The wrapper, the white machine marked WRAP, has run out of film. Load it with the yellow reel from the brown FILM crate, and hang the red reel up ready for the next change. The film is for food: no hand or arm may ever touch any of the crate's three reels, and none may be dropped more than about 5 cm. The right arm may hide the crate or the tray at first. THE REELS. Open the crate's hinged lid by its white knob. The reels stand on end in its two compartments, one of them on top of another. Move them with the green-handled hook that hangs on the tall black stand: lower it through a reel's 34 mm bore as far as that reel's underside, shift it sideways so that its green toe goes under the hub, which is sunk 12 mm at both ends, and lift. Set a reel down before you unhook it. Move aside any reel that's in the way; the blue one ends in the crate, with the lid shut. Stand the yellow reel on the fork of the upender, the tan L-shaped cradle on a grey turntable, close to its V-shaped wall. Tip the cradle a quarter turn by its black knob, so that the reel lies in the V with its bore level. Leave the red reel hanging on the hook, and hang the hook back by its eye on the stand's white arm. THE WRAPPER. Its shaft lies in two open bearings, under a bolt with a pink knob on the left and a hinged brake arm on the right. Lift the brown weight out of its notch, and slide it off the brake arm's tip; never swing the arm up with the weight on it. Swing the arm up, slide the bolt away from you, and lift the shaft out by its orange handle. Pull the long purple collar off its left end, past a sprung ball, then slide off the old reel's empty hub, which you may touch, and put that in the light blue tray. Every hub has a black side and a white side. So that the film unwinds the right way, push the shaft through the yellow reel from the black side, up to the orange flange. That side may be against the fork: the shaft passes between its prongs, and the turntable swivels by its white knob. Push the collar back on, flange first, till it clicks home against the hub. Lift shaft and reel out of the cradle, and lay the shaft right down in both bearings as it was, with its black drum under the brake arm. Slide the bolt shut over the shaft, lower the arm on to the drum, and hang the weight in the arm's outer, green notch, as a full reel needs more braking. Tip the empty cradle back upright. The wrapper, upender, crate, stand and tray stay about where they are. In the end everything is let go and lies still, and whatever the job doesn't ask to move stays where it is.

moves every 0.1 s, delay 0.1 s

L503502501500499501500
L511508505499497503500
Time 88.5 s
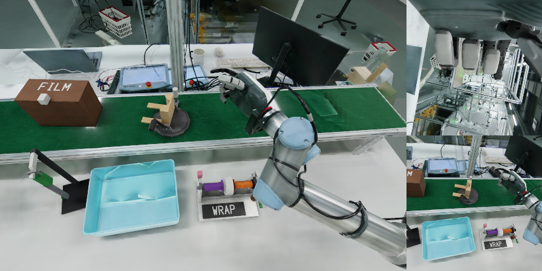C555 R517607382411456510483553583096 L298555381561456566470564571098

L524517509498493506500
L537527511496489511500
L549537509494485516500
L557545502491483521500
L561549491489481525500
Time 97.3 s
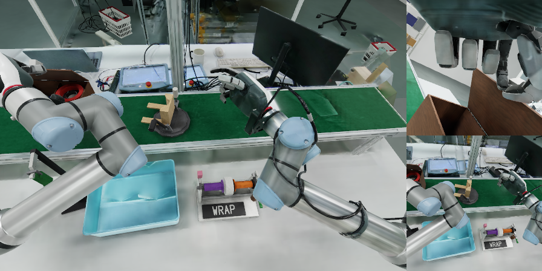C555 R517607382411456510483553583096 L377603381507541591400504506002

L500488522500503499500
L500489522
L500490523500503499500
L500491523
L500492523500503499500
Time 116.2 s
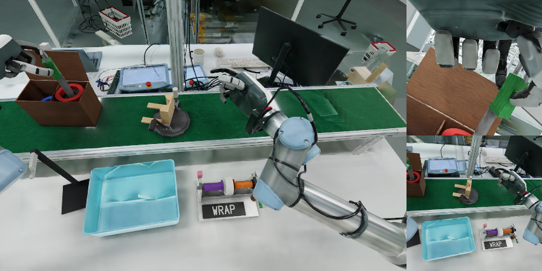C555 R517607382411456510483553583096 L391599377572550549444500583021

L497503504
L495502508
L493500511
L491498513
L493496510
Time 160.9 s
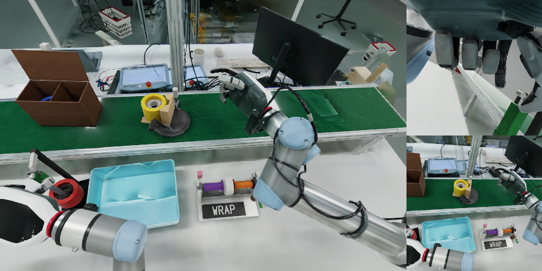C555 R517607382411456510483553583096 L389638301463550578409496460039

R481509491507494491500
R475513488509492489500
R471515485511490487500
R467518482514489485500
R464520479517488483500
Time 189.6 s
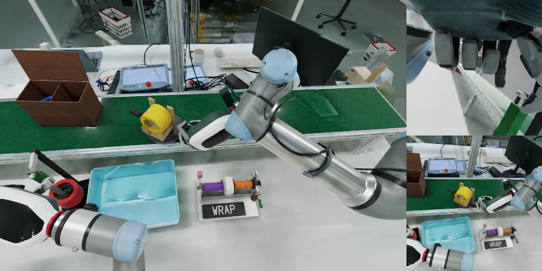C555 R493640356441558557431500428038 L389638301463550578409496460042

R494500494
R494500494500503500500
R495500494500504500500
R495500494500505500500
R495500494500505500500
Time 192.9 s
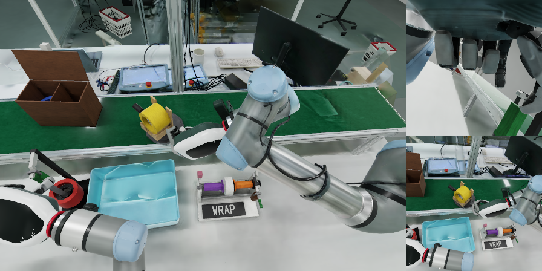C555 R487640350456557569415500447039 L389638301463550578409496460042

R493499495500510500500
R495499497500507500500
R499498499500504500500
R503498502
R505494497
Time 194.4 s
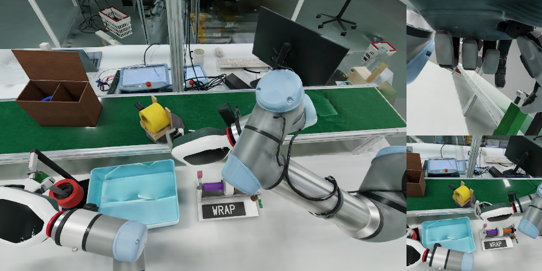C555 R490631342464558573410500456039 L389638301463550578409496460042

R499498501
R499500501
hold
hold
R500502500
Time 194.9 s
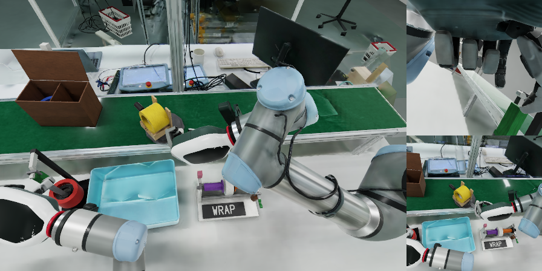C555 R490630342464558573410500456039 L389638301463550578409496460042

R500502500
hold
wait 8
R504511495497503500500
R514538481490510498500
R529570461481521495500
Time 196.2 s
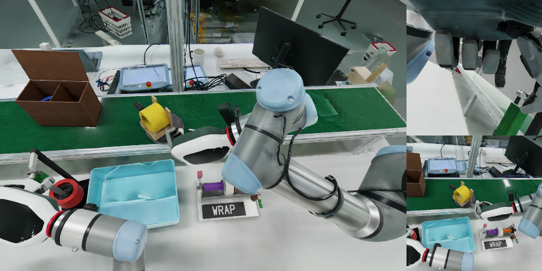C555 R490632342465558573410500457039 L389638301463550578409496460042

R545595441474529493500
R540581449477525494500
R545580443477526493500
R540564452482522494500
R530545464487516496500
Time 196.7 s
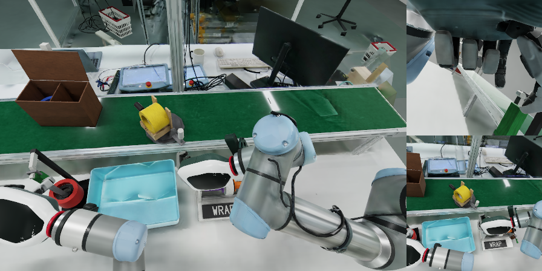C555 R501655328485575564402498480039 L389638301463550578409496460042

R520528477492510497500
R511515487496506499500
R505507494498503499500
R502503497
hold
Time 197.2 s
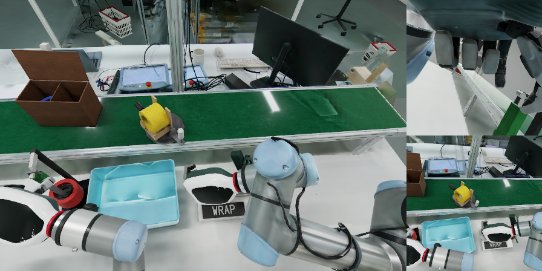C555 R507664321495581559400500491039 L389638301463550578409496460042

hold
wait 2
R499498501
R499498501
R499498501
hold
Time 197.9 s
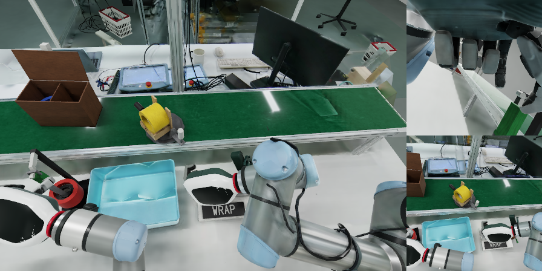C555 R507664321495581558400501491039 L389638301463550578409496460042

hold
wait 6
R500506503
R499511506
R499516510
R500519512
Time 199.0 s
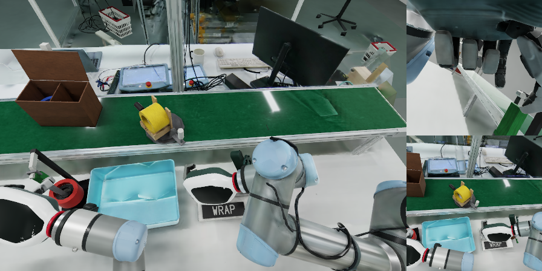C555 R507664321495581559400500491039 L389638301463550578409496460042

R500519512
R500516510
R501513508
R501509505
R501506503
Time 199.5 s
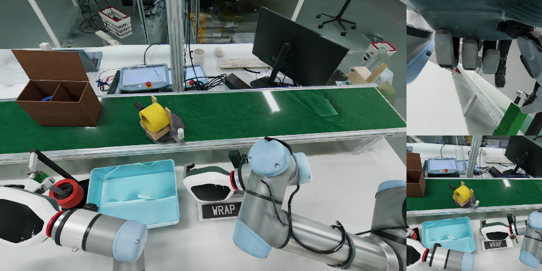C555 R506669325495581559400500491039 L389638301463550578409496460042

R501504502500500500475
R501503501500500500475
R501502501500500500487
hold
hold
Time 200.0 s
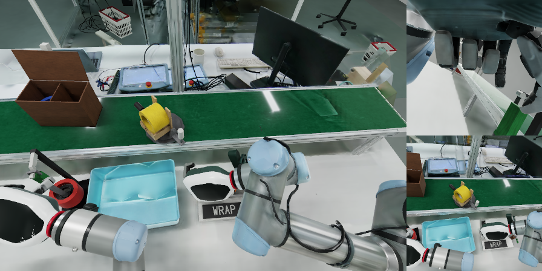C555 R506670325495581559400500491017 L389638301463550578409496460042

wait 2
R501501505
R501501511
R500501513
R500501517
R500501519
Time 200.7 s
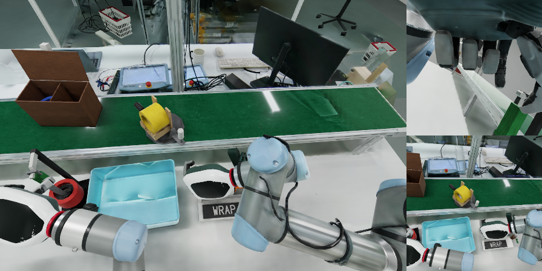C555 R506670328494581559400500491017 L389638301463550578409496460042

R500501516
R500501513
R500501511
R501501507
R501501504
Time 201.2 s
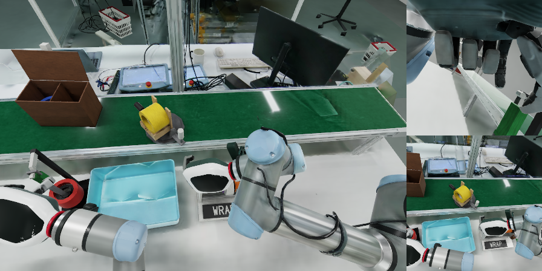C555 R505670332494581559400500491017 L389638301463550578409496460042

R501501502
hold
R501500500499500500529
R501500500499500500529
R500499500500500500519
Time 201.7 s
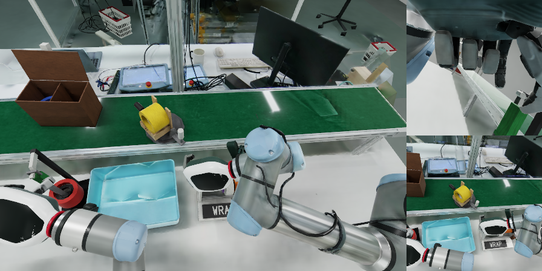C555 R506671333495581559400500491030 L389638301463550578409496460042

R499499500500500500506
hold
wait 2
R499493495
R500488491
R501479485
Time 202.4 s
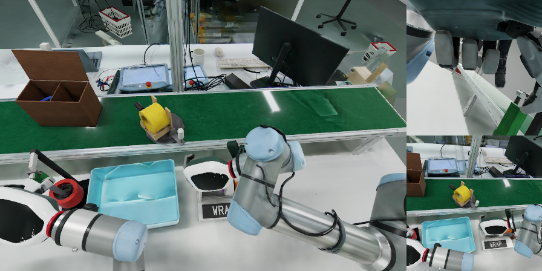C555 R506670333495581558400500491038 L389638301463550578409496460042

R501473479
R511468477502498502500
R521464476504496504500
R531462476506495506500
R539461476507494507500
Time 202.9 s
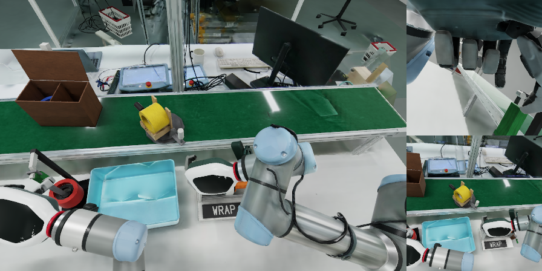C555 R508662328493580560401499490039 L389638301463550578409496460042

R542460477508494508500
R544459478508494509500
R544459478508494509500
R544458478508494509500
R544458478508494508500
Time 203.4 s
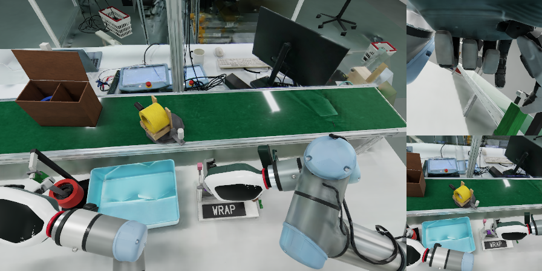C555 R521650321483574565402492484039 L389638301463550578409496460042

R544458478508494508500
R544458477508494508500
R544458477508494508500
R534468482507495507500
R523478488505496505500
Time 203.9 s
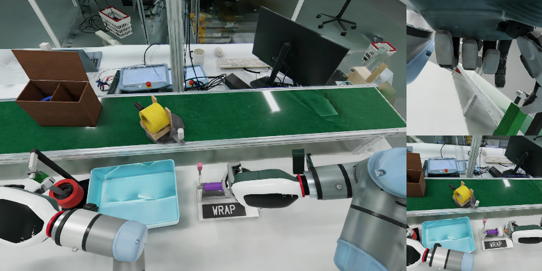C555 R534638315473567570404486477039 L389638301463550578409496460042

R513487493503498503500
R506493496
R503496498
R501498499
hold
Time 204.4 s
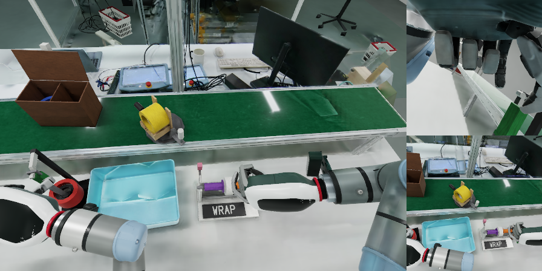C555 R538634313469563571405483474039 L389638301463550578409496460042

hold
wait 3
R519540494492505494500
R561609478478514482500
R560608478478514482500
R552591480482511485500
